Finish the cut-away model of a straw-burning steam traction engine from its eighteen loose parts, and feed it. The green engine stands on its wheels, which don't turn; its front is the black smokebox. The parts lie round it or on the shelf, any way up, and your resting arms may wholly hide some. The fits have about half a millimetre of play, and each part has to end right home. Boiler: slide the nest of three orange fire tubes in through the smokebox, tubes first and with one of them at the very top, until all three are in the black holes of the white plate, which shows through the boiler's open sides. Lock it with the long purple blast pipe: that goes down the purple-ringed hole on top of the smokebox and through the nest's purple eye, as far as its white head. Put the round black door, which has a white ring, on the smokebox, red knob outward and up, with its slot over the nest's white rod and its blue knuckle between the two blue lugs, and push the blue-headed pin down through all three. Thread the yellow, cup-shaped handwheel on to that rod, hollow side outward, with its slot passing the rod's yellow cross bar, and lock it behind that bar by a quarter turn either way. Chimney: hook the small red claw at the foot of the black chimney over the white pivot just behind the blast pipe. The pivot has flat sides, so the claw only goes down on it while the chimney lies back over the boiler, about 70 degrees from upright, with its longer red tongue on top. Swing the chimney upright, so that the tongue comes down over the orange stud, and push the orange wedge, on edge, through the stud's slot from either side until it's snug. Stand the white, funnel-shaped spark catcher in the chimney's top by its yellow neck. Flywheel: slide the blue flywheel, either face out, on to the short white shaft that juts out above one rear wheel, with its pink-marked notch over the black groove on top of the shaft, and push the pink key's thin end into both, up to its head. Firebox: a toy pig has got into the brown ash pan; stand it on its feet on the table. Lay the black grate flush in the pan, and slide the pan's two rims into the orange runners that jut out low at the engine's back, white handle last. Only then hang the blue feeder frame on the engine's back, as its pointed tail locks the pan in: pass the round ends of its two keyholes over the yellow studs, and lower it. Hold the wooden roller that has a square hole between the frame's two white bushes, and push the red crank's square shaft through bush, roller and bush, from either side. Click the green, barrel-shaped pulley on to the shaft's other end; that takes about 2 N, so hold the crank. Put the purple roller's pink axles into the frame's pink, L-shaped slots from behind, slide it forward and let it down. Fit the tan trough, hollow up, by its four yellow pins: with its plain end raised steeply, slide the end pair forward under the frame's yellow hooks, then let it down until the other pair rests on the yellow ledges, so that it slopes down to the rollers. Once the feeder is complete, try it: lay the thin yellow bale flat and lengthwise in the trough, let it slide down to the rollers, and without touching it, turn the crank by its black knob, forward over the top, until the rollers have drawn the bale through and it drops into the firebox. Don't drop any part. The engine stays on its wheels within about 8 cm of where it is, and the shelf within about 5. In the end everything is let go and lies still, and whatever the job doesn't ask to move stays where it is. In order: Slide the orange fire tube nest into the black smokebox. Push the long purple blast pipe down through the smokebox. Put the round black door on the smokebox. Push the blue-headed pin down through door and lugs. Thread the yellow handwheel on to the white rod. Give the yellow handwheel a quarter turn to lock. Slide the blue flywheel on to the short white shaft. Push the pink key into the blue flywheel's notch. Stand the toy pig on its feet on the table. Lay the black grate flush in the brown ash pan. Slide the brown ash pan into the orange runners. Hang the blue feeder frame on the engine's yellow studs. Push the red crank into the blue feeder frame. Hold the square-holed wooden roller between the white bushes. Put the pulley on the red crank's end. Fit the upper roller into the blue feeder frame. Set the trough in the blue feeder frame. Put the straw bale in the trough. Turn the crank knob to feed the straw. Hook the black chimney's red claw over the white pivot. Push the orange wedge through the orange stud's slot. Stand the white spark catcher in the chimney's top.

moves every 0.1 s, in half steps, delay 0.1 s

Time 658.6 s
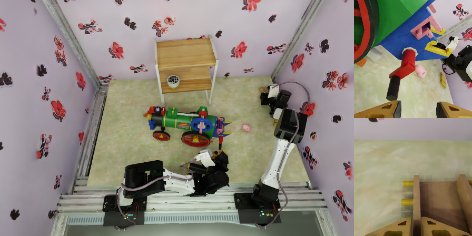C558 R632735444490538592599501511006 L547705335537520591564424491030

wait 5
R495490491496496500496
R488480484488494503496
R480444463486490499496
R468410442482484497496
R454386418479478492496
